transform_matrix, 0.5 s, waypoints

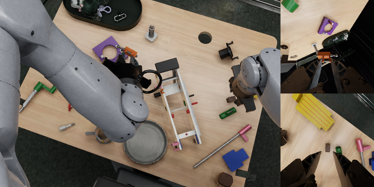R 435 -175 48, 0 0 -100, -85 -53 0, 32. L 411 168 174, 80 27 -54, 0 90 45, 23. Camera 93 23 937, 27 9 -96, 33 -95 0
right matrix: 0.534 -0.845 0.001 0.435 -0.845 -0.534 -0.003 -0.175 0.003 0.000 -1.000 0.048; gripper: 0.032
left matrix: -0.601 0.001 0.800 0.411 0.357 0.895 0.267 0.168 -0.715 0.446 -0.538 0.174; gripper: 0.023

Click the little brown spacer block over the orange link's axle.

right matrix: 0.536 -0.844 0.000 0.435 -0.844 -0.536 -0.003 -0.175 0.003 0.002 -1.000 0.048
left matrix: -0.772 -0.343 0.535 0.398 -0.174 0.924 0.341 0.123 -0.611 0.170 -0.773 0.179; gripper: 0.000
